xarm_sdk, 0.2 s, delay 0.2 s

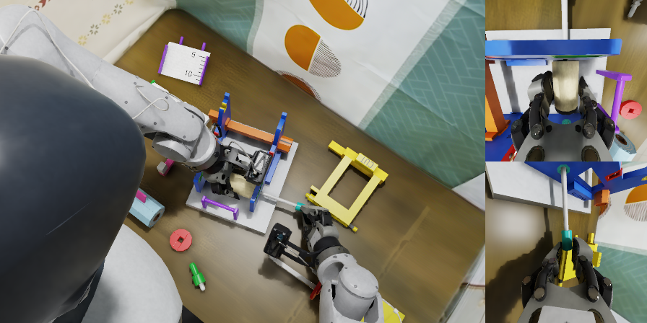R 408 -186 49, 54 62 -57, 66 11 74, 18. L 374 -19 41, 12 -49 -86, -97 -22 0, 45. Camera 113 -203 1105, 28 19 -94, 55 -83 0
right.set_servo_cartesian([408.3, -185.8, 49.5, 127.4, -20.4, 123.8])
right.set_gripper_position(128)
left.set_servo_cartesian([374.2, -19.1, 41.3, -179.7, -30.2, -77.3])
left.set_gripper_position(321)

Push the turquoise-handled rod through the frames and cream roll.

right.set_servo_cartesian([406.5, -177.5, 49.5, 127.4, -20.4, 123.9])
right.set_gripper_position(0)
left.set_servo_cartesian([374.4, -18.8, 41.2, -179.7, -30.2, -77.3])
left.set_gripper_position(0)
